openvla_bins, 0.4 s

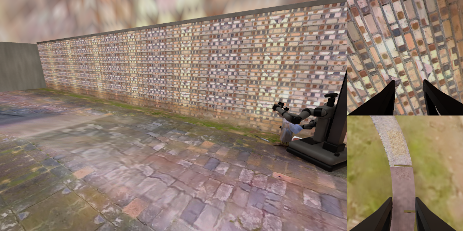R 1658 300 2659, -30 57 76, 79 -29 54, 27. L 1397 -124 2240, 68 -6 73, -32 87 37, 35. Base. Camera 1124, 0 -95 -30

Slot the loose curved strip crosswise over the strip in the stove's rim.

125 121 131 134 126 132 0 128 128 128 128 128 128 102 128 128 128
